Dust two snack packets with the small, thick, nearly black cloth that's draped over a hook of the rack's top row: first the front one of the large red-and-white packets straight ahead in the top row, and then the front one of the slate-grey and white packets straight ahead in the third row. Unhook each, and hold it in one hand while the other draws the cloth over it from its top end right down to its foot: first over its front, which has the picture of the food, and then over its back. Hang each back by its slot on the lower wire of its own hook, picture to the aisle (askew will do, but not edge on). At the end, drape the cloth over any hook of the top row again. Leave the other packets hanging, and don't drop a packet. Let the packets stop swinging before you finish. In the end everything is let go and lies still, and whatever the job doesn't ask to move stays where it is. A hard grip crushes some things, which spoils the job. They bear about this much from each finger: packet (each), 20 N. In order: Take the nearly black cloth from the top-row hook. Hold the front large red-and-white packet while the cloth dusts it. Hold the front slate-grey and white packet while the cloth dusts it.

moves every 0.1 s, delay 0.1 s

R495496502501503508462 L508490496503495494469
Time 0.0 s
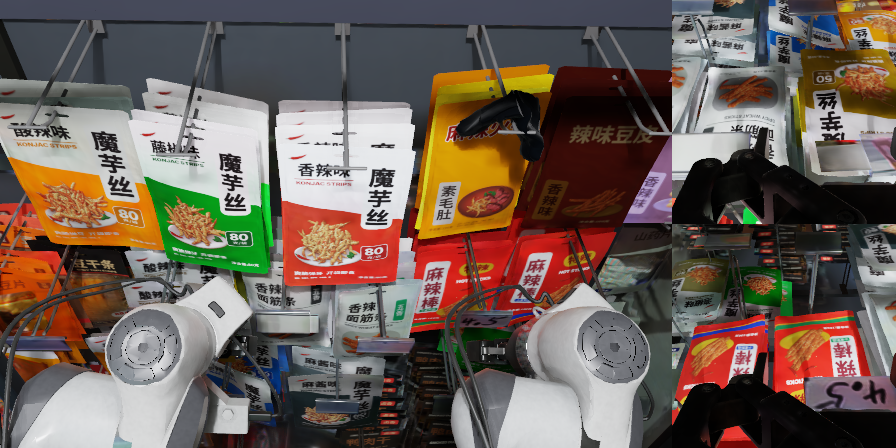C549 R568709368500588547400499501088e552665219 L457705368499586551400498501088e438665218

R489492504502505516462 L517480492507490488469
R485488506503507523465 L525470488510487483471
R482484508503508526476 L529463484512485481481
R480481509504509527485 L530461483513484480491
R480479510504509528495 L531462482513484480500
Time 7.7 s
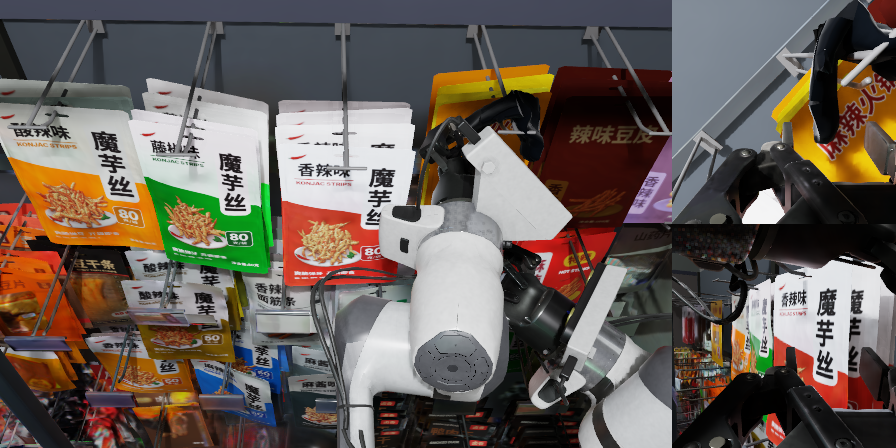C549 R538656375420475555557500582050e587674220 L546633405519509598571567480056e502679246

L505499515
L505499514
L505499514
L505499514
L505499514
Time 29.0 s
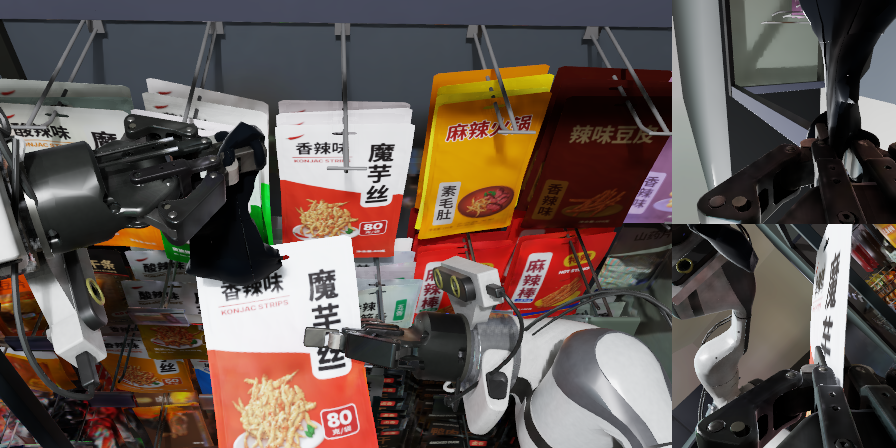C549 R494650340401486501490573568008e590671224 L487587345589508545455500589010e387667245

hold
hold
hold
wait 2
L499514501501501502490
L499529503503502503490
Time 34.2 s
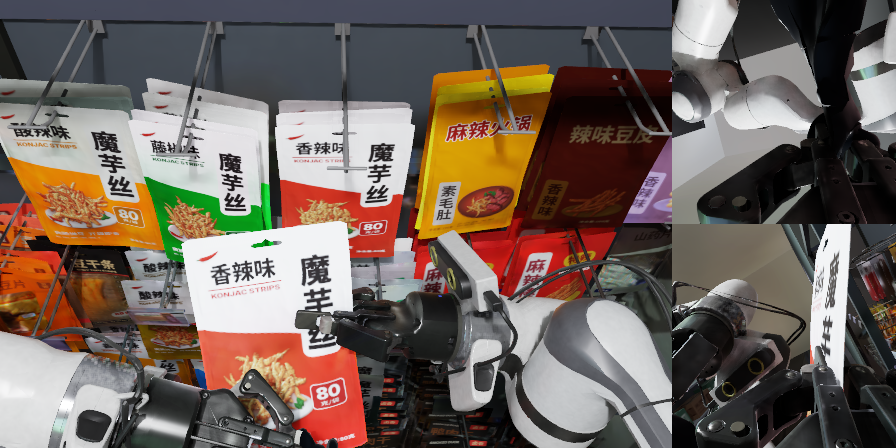C549 R492646343402481496488548587008e592666231 L502639301596526488518477596010e368697246

R497506498516500504500 L503459504493494498490
R497506497519500504500 L502455504493494497490
R497506498516500504500 L502462504493495498490
R497506498517500504500 L497460505494495498490
R497507498519500504500 L494457507494494498490
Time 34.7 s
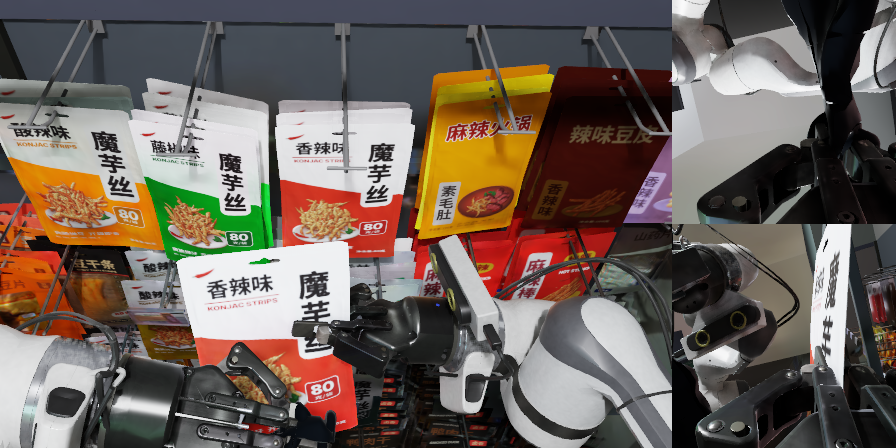C549 R491647341403479492486526596008e594665233 L501626301598521492512482598010e371691244

R497506499515500503500 L494463507494495499490e515478492
R497507498516499503500 L491461508494495500490e515477492
R496508497518499504500 L488460509494495500490
R497507498516499503500 L489467507495496501490
R497508498517500503500 L486464507495496501490
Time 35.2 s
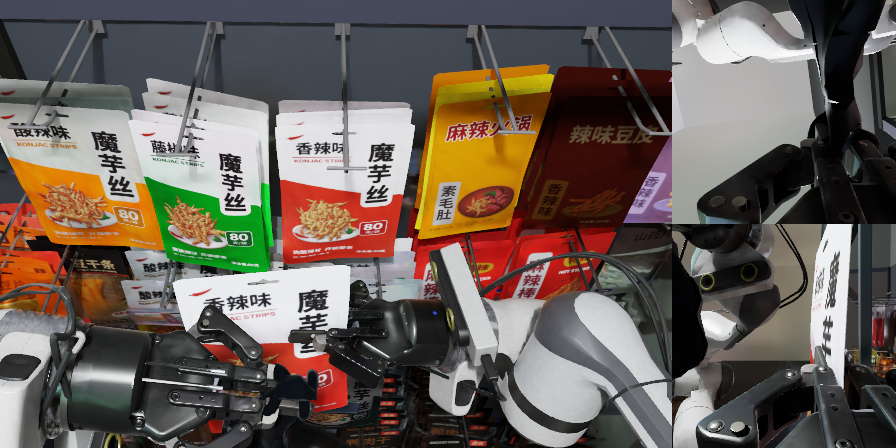C549 R490647339404476486485502599008e595664235 L497613304599515498505486599010e374686243

R497509497519500502500 L484462508494496501490
R497508498516500501500 L486469507495497502490
R497509497517499501500 L484467509495497502490
R497509497520499502500 L482464511494496502490
R497508498517499501500 L484470511495496503490
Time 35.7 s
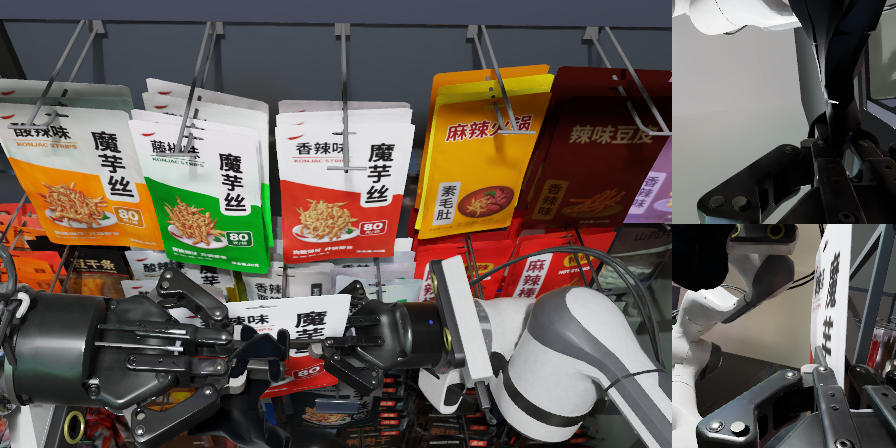C549 R489649337405475481486480597008e597663238 L492600305599511501500489599010e377682242

R497508499518499501500 L483468512495496503490
R497507498520500501500 L481466513495495503490
R498506499517500501500 L484472513495495503490
R497506499519500501500 L484474520495495503490
R497507498522499502500 L485476527495495503490
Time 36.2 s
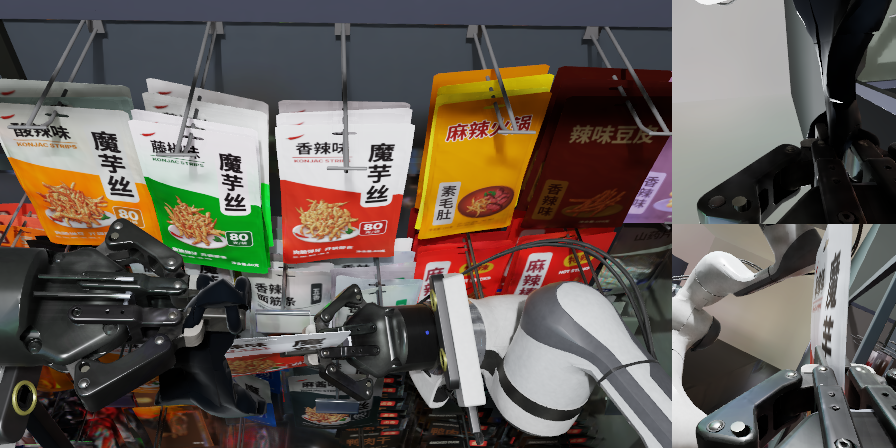C549 R488650335406476476488457590008e598662241 L486587308600508504496493600010e380677244

R497508498524499502500 L486483539494495504490
R496508498525499502500 L488489547494495504490
R497507500519499501500 L492495539495496504490
R497506499519499501500 L494497540496497504490
R497506499520499502500 L493498541497498504490
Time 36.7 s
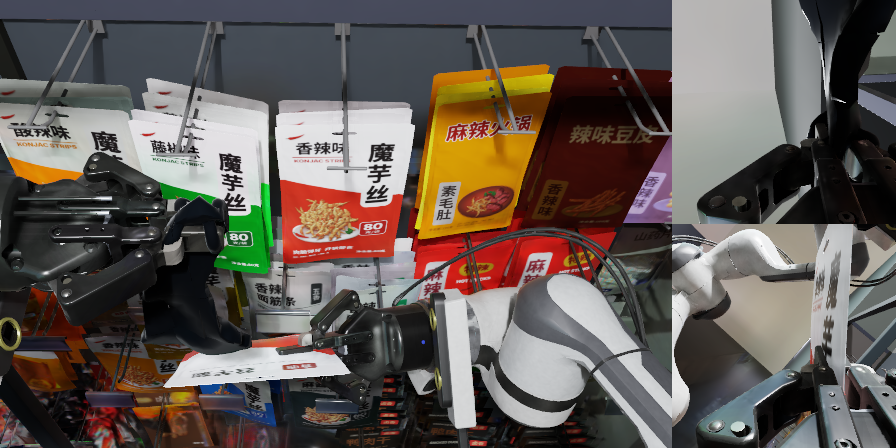C549 R487652333407479470491434574008e599661244 L482582321599507509491498600010e382671247

R498506499517499501500 L493498534498498504490
R498505501511499500500 L496514522497499503490
R499504502506499499500 L498529509497500503490
R500504503503499498500 L498531502497500503490
R500504503502499498500 L497540498497500503490
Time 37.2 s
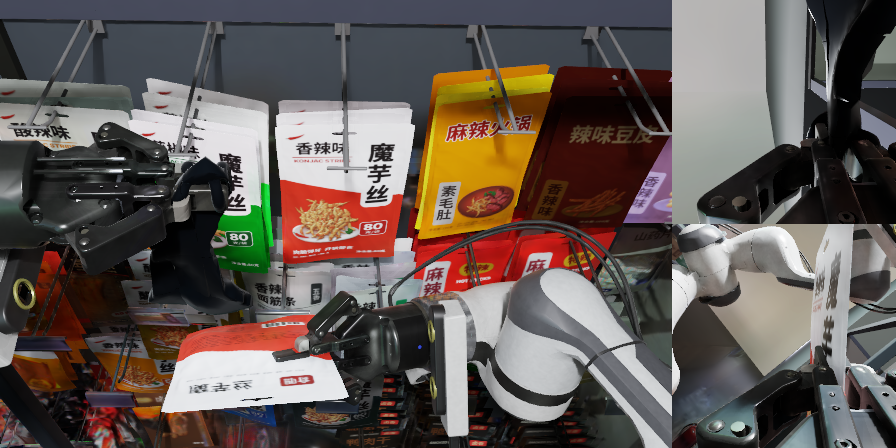C549 R486653332408481467494423563008e600660246 L482584330599508511489502599010e383668249

R500503503502500498500 L495546496496499502490
R500502503 L494541496497498501490
R500502502 L496542489496497500490
L497542482495497500490
L501541471493497499490
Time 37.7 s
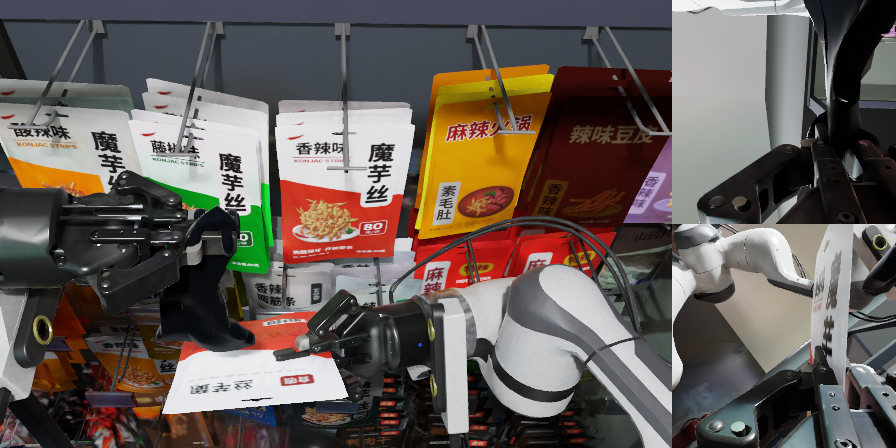C549 R486653333407483467492422562008e599660247 L482597329599510511488506599010e381675244

L503538463491497499490
L503529468492497499490
L503527466491497499490
L504528465490497498490
L503523471491497498490
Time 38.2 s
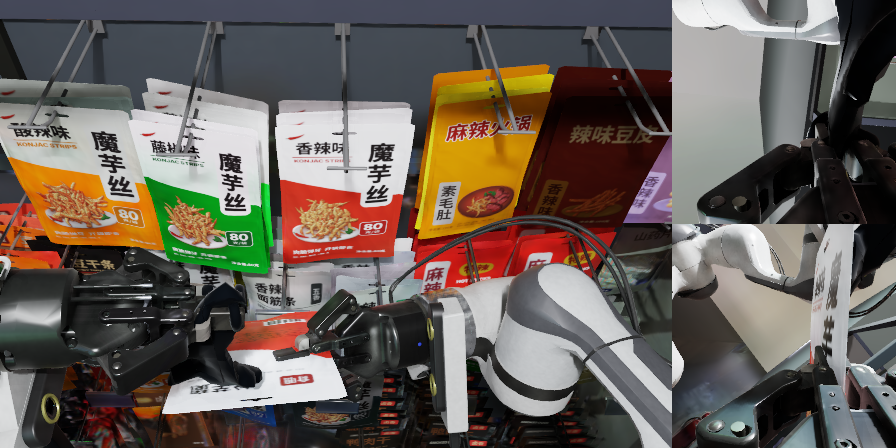C549 R486654333407483467492422562008e599659247 L484608318599511512486513598010e381685234

L503525468491497498490
L503527465491497498490
L503523471492497499490
L501517480494498499490e510524479
L499511489496498499490e508515486
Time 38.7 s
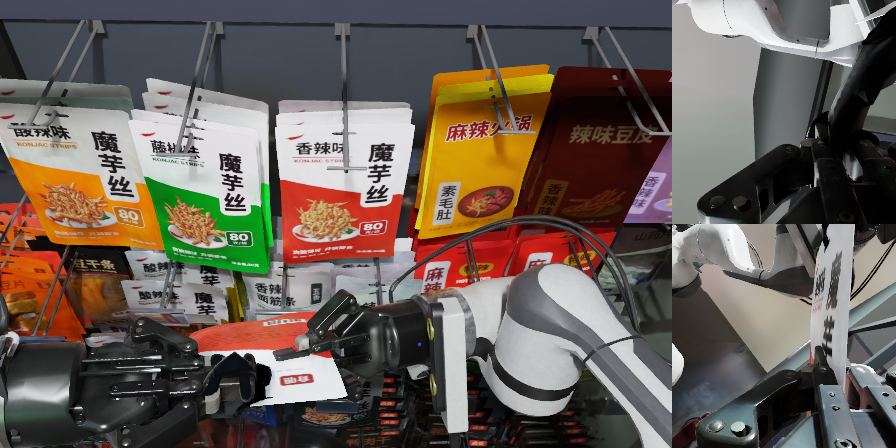C549 R486654333407483467492422562008e599659247 L486615307598511514484520597010e382695226

L496515507496497500490
L495521521495496501490
L494522525495496501490
R501498497 L493524532496495501490
R501496495 L492526537497494501490e511496492
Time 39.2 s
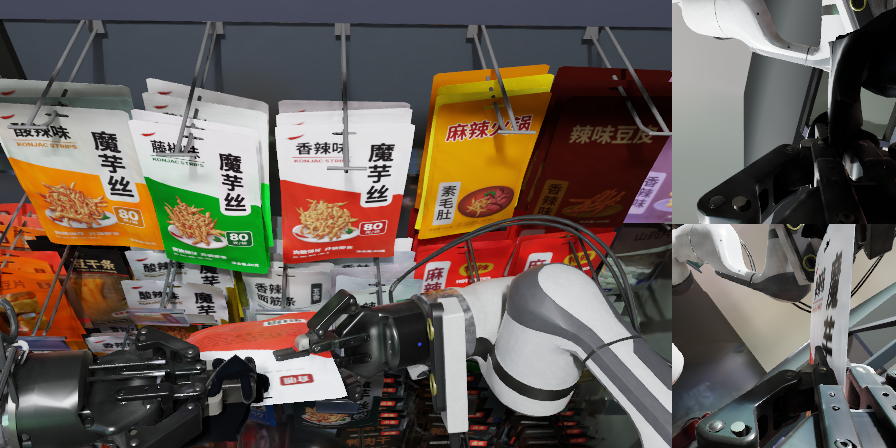C549 R486654333407483467492422562008e599659247 L485620311598511516481525595010e385697223

R501495495 L492524534498495502490e513494491
R501494493 L492526538498494502490
R501493492 L492527541498493502490
R501492491 L495526537498494503490
R502490490 L495529539497495503490
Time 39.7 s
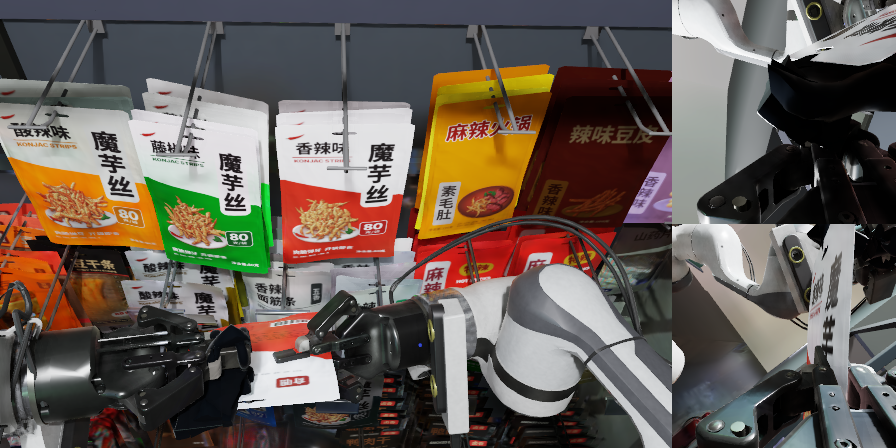C549 R487653333407484466492421561008e599660246 L483627323597510522476527593010e387696221

R502488489 L495532543497494504490
R502487488 L495532541498494504490e514482496
R503486488 L495536543498494505490e515480496
R504487489497501500500 L495535543498494505490
R503489492496501500500e497507485 L495529537498495504490
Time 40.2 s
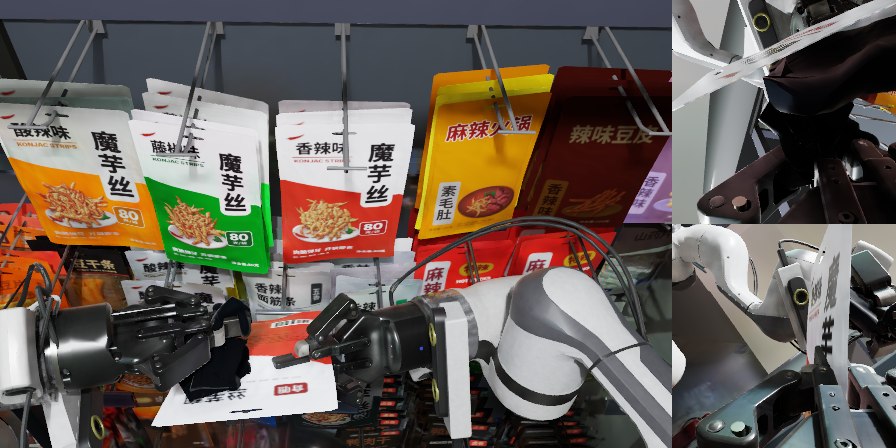C549 R487652330408484465491420560008e600661245 L481635336595511528470529591010e389692221

R503490493497501500500 L495529538497495503490
R503491493497502500500 L495530540497495503490
R502491493497502500500 L495527535497496503490
R502491492497502500500 L494527536497496503490
R502491492497501501500 L494526535498496503490
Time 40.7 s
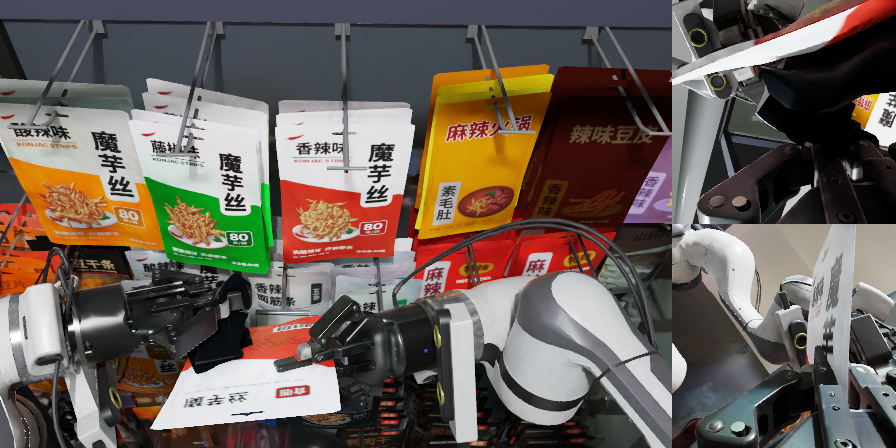C549 R487650328408485465490420560008e600662243 L479643349593513534464531588010e390686223

R502492493497501501500 L494525534498496502490
R501493495496502501500 L496519525498497502490
R501494495496502501500 L498516520498498502490
R500495495497502500500 L499512517
R500497496497502500500 L498511517499499501490
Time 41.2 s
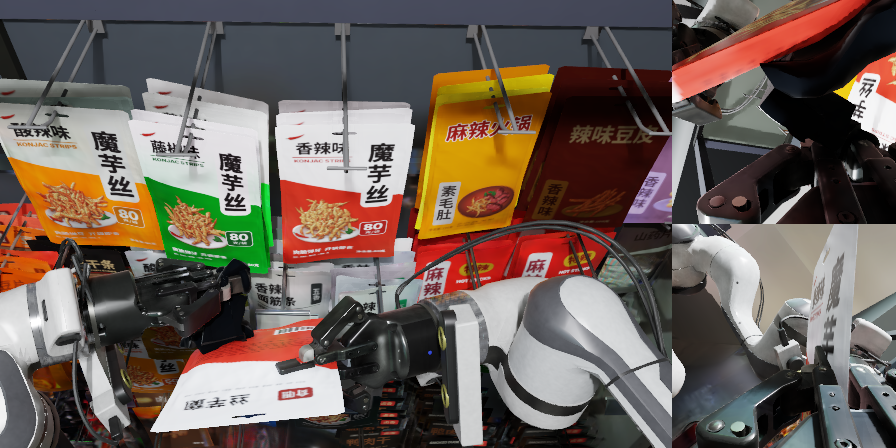C549 R488647326408484465491420560008e601664241 L477650359591515539458533585010e391681225

R500498496497502500500 L498510515
R499498497496502500500 L499508513499499501490
R499499497496502500500 L500506511
R499499497496502500500 L501505510
R499500498497502500500 L501505510
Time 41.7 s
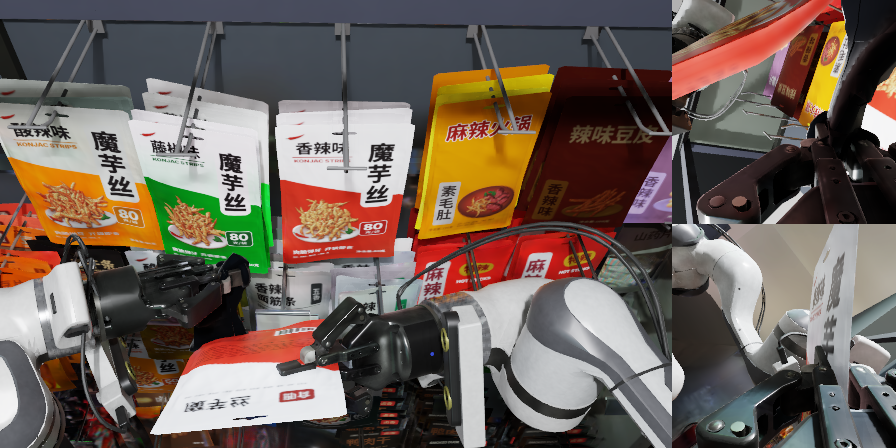C549 R488646325408484465491420560008e601665241 L476654364590517541456533583010e392679227

R499500498497502499500 L501505510499500500490
R499500498497502499500 L501503508
R498500498497502499500 L502501505
R499500499497502500500 L502499503
L502498501
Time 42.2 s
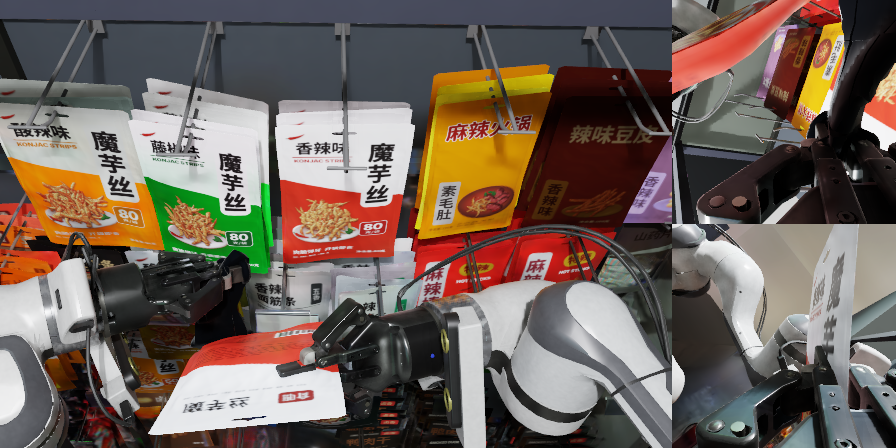C549 R488646325408484465491421561008e600665239 L476656366589518542454533583010e392677228

L502498501
L502498501
L502498501
L501498501
L500498501
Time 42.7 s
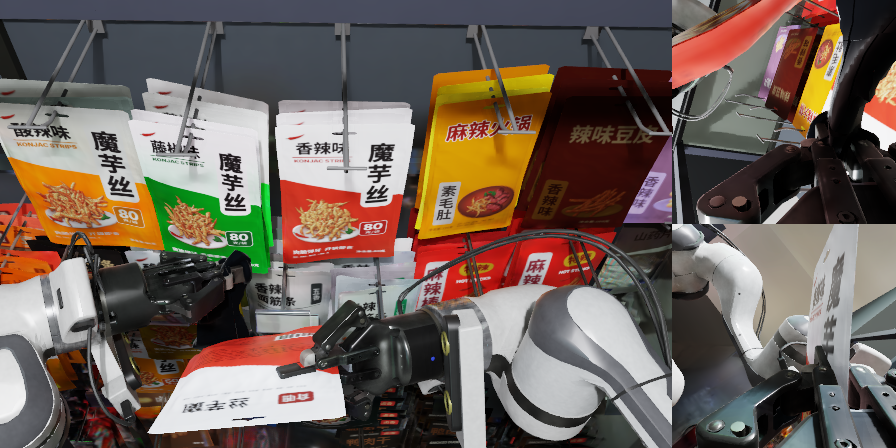C549 R488646324408483466492422562008e600665238 L476656366589518541455533583010e391677228

L499498501
L499498501
L499498501
hold
hold
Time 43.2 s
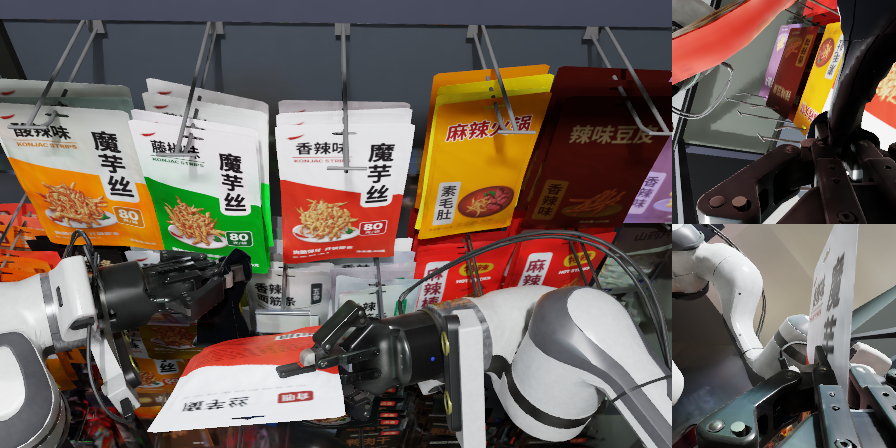C549 R488646325407483467492422562008e600666238 L476655366590517541455533583010e391677229

hold
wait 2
L493488499
L485475499
L479466498
L475462498
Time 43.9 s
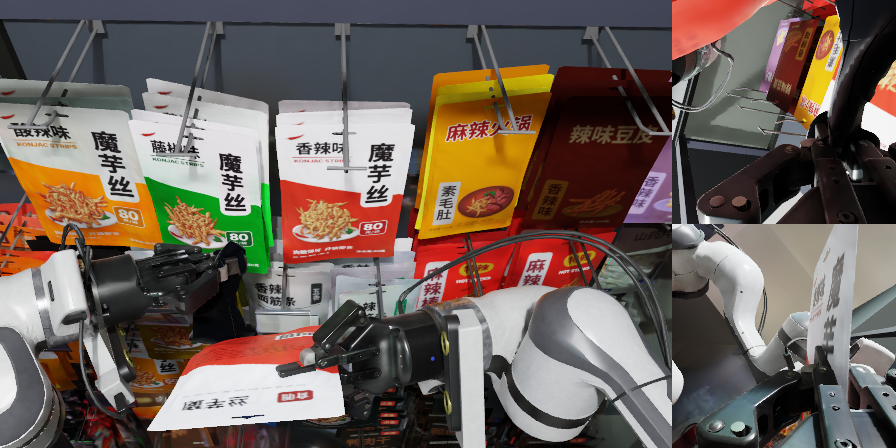C549 R488646325407483467492422562008e600666238 L474651367590516541456532584010e391676229

L473462498
L474465499497500502490
L479464497499500503490
L483462495501499504490
L487463493502499504490
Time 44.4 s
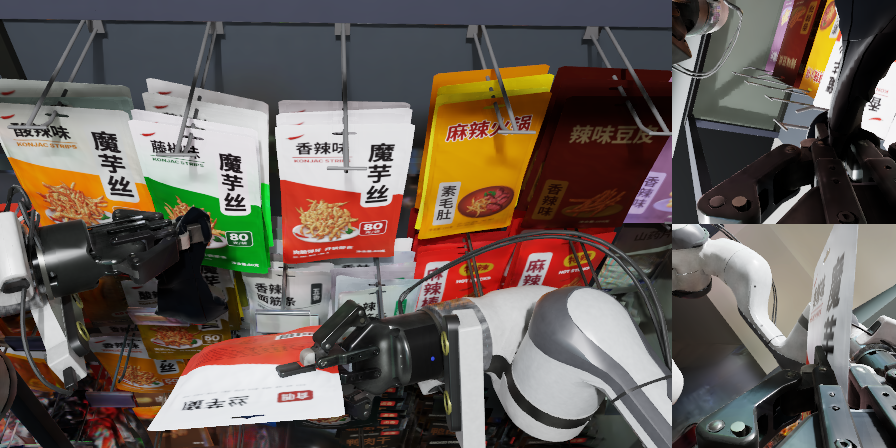C549 R488646325407483467492422562008e600666238 L466635366590514541457531585010e392674231

R504502507495501500500 L492460490504499504490
R509503515489502500500 L496458488505499505490
R513504521486502500500 L498459487505499505490
R516505526483503501500 L499458487505499505490
R517506529482503501500 L498457487505499505490
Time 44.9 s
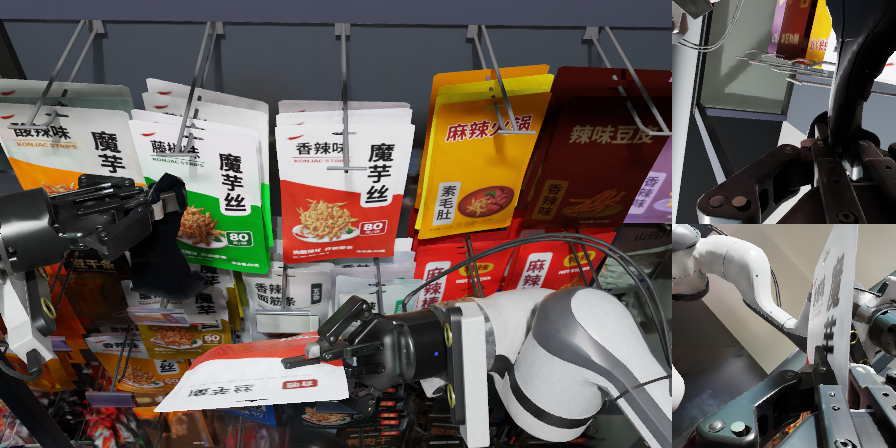C549 R490647328407480470493429570008e600666238 L463618363589512544455521587010e393672232

R516507529482504501500 L498458487505499505490
R515507530482504501500 L498457487506499505490
R515507531482503501500 L498456487506499505490
R515507530482503500500 L498457488506499505490
R515508531482503500500 L498457488506499505490
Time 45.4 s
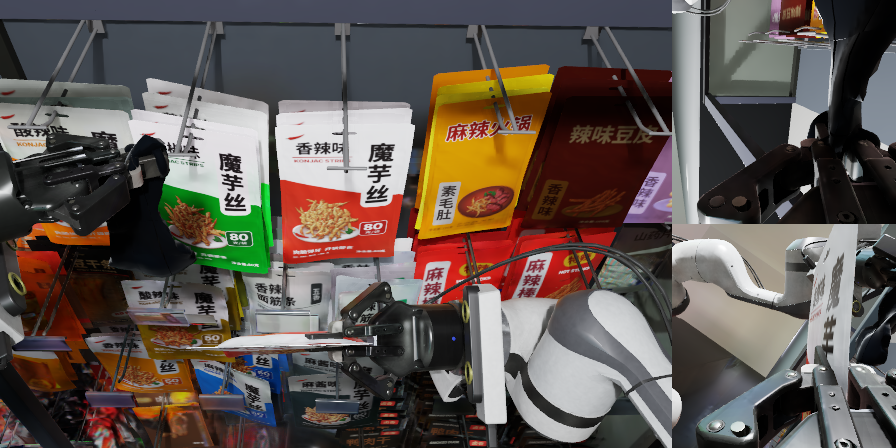C549 R496648337406472480498446584008e599665237 L462601358589510546454509588010e394668234

R516508531482503500500 L498456488506499504490
R516508531482503500500 L498457488505499504490
R518508535479504501500 L498471491503499504490
R520509538477505501500 L499485495500499503490
R522510541475505501500 L499495497498499503490
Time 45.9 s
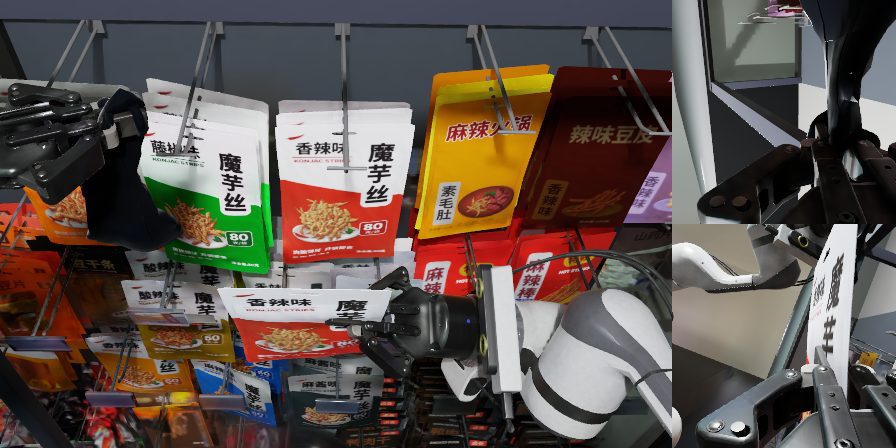C549 R501650347406468491502468595008e597664238 L461586355588507547453499588010e395665238

R522511540475504500500 L499501498497499502490
R517509531481503500500 L499502497497499502490
R515507529483503500500 L499503496497499502490
R513505527485503500500 L499502496
R513504526486502500500 L499501497
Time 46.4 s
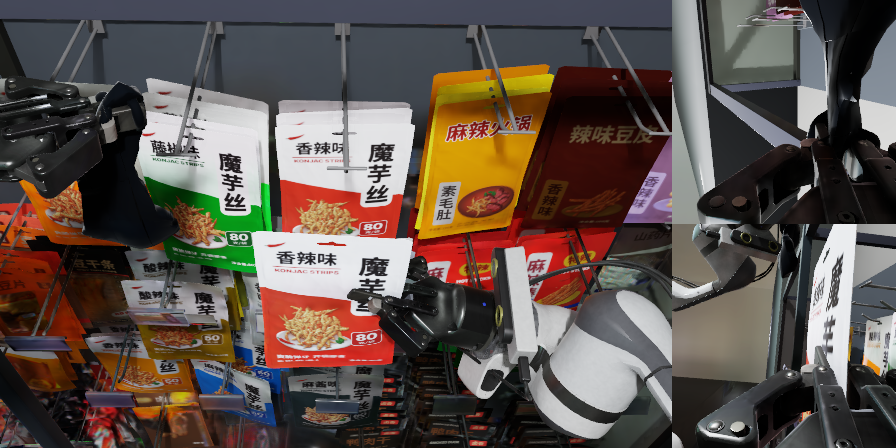C549 R507652358406466505507494600008e594662238 L461585355588510547453499588010e396663239

R512504524488502500500 L500501498
R509501522489502500500
R507499521490502499500
R505497519491502499500
R503496518491503499500
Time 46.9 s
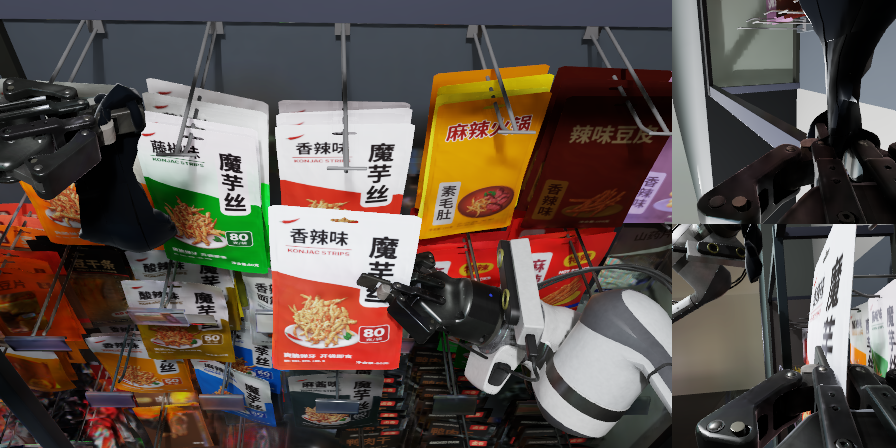C549 R510653363407466512510509599008e593661238 L461585354587511547452500588010e396663239

R502496517491503498500
R501496516491503498500
R502497513494502498500
R502497510497501499500
R502498508
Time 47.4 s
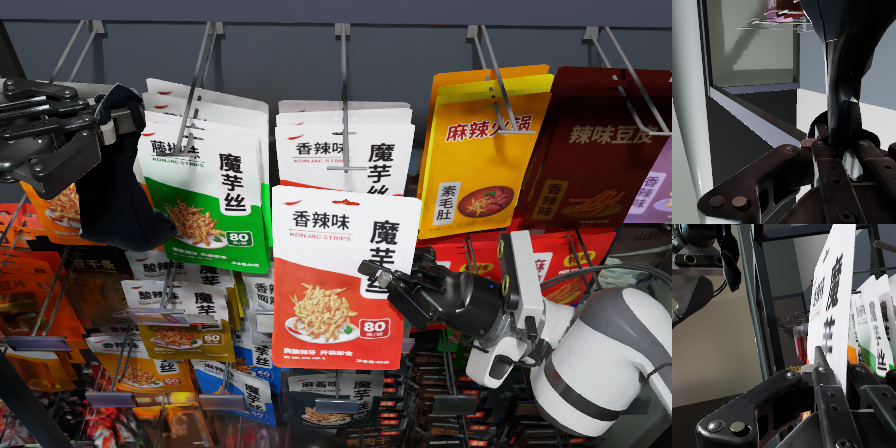C549 R511652367407467518513519597008e591660237 L461585354587511547452500588010e396663239

R502499508
R502499507
R502499507
R501499507
R501500505
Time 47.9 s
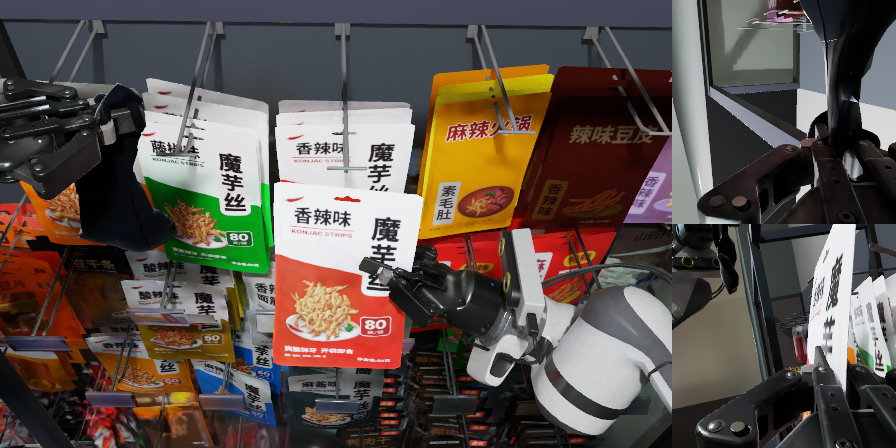C549 R511652368407467519513520597008e591660237 L461585354587511547452500588010e396663239

R500500503
hold
R499500498
R499500497
R500499496
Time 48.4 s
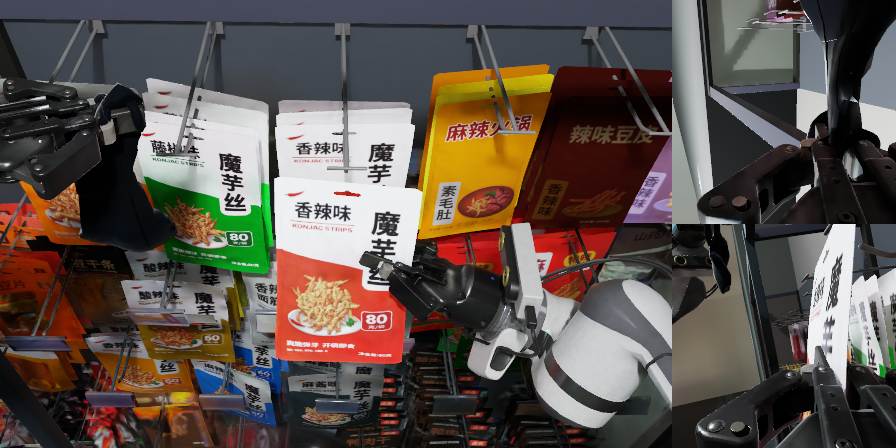C549 R511652370407469520514520597008e590658239 L461585354587511547452500588010e396663239

R500500497
R500500498
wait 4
R500499505
R500498510
R500497515500501500500
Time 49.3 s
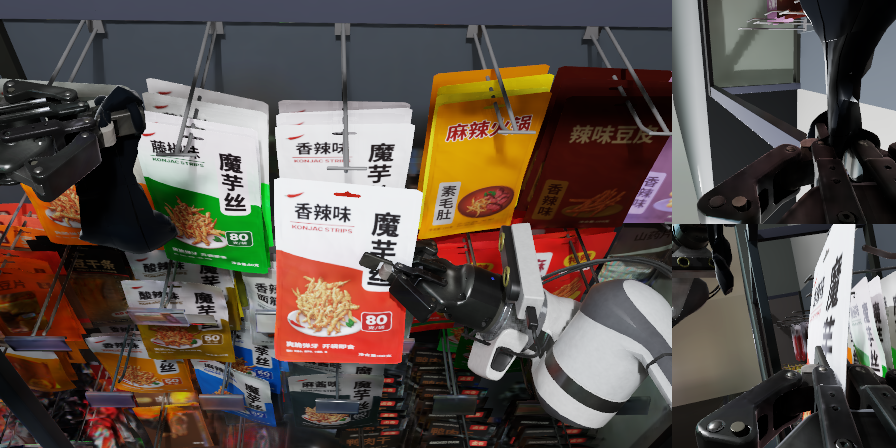C549 R511652369407468519513520597008e590658239 L461585354588511547453500588010e395664239

R500496518
R500496519500502500500
R499497518
R498497517502502501500
R497497516502502501500
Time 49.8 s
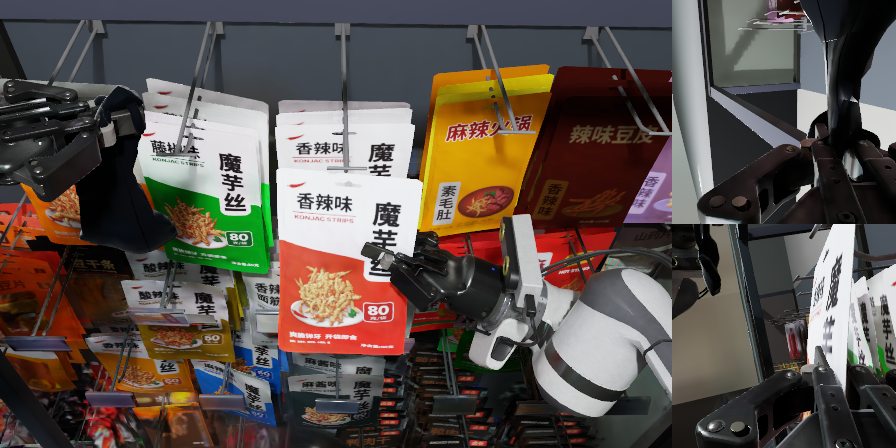C549 R512652373407470521515521597008e589656242 L461585354588511547453500588010e395664239

R497499516504503501500
R498500517505503501500
R499502519505502501500
R499502520506502501500
R499502520506501501500
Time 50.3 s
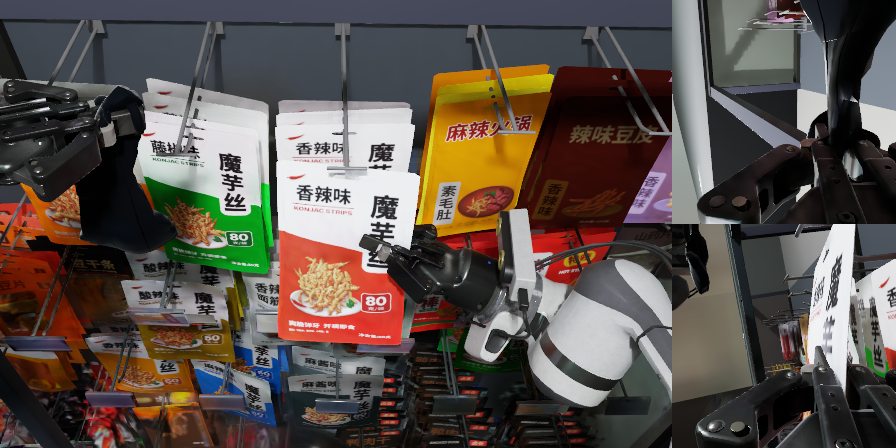C549 R511652377407469522517519597008e588653245 L461585354588511547453500588010e395664239

R499503521507502501500
R499504522506502500500
R499505524506502500500
R500506526506502500500
R500507528506503500500
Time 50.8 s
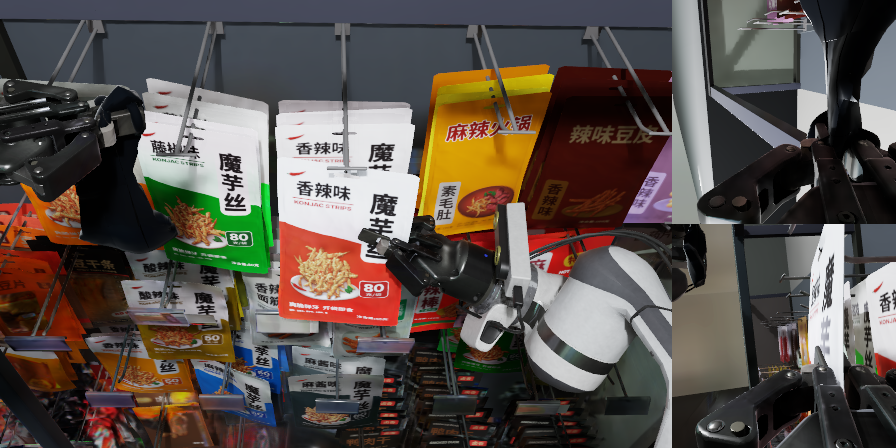C549 R511653381407468520517511598008e588651251 L461585354588511547453500588010e395664239

R500507531506503499500
R501507534507504499500
R501507536507504499500
R499506533507503499500
R497502524507502499500
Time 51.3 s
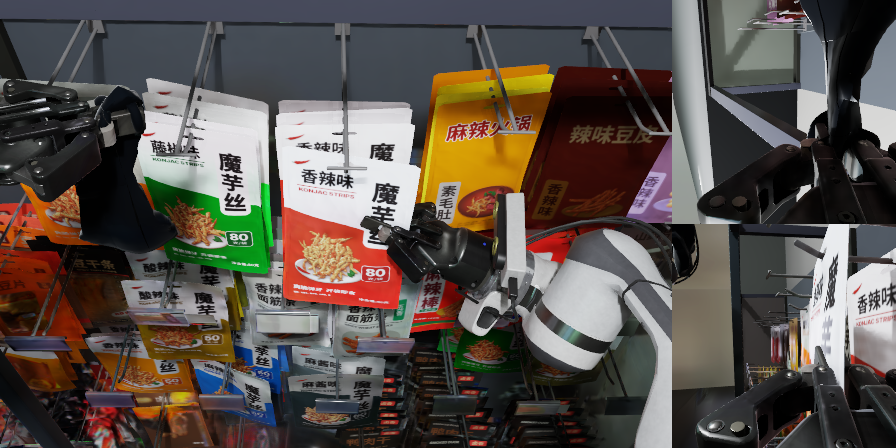C549 R512655388408467519519504598008e587647259 L461585354588511547453500588010e395664239

R496500520507501499500
R497498517507501500500
R498498516506501500500
R498498515506501500500
R498500514505501501500
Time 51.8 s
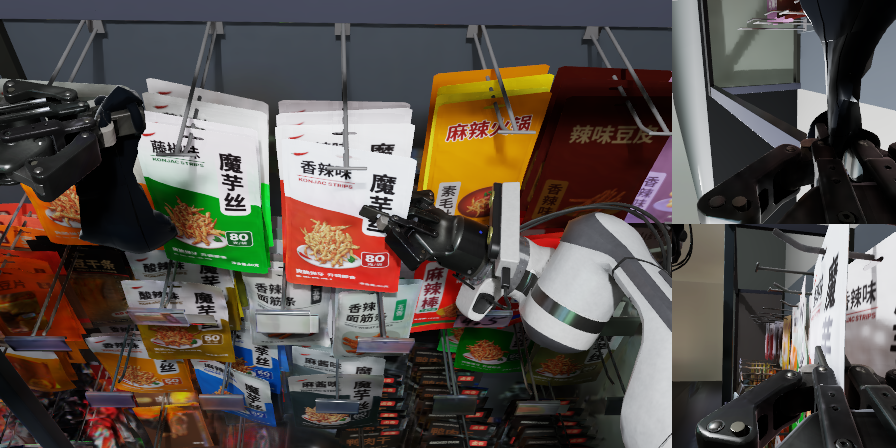C549 R512656394407468518520498598008e584644266 L461585354588511547453500588010e395664239

R498501514504501501500
R498501512503501501500
R497500509
R497500507
R498500506
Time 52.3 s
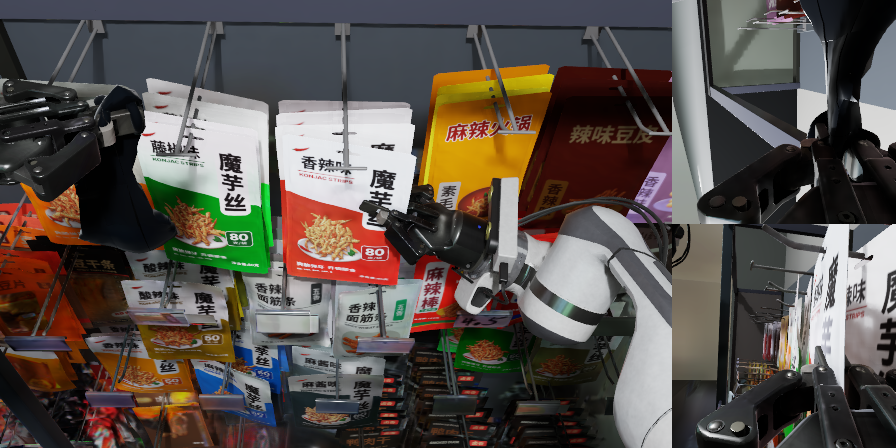C549 R512656396407467518520496598008e583643270 L461585354588511547452500588010e395664239

R498500506
R498500505
R498500505
R498499503
R499499502
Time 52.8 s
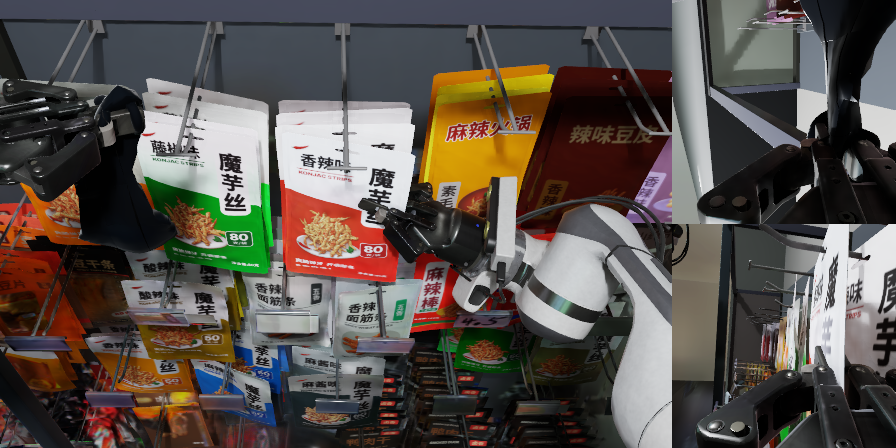C549 R512656397408466518521495598008e583643271 L461585354587511547452500588010e395664239

hold
hold
hold
hold
R500500500500500500522
R500500499500500500522
